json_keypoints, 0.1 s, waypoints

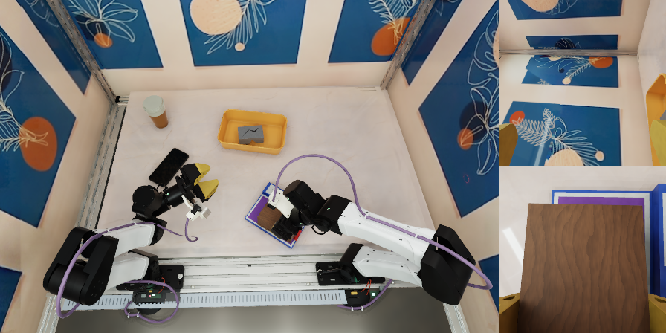R 153 -104 76, 25 45 -86, 83 -56 -5, 72. L 236 107 216, 44 -89 14, 6 -12 -99, 93. Camera -172 -12 961, 51 0 -86, -2 -100 -2
{"right": {"points": [123.0, -158.0, 178.8, 115.5, -78.2, 78.4, 191.5, -129.7, 73.9]}, "left": {"points": [183.2, 212.8, 199.2, 239.8, 99.5, 159.9, 232.7, 113.5, 271.8]}}

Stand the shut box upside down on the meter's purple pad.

{"right": {"points": [129.0, -154.6, 185.5, 135.6, -74.7, 87.1, 202.6, -122.8, 87.2]}, "left": {"points": [184.1, 213.2, 198.3, 239.7, 99.4, 159.4, 232.4, 113.4, 271.0]}}
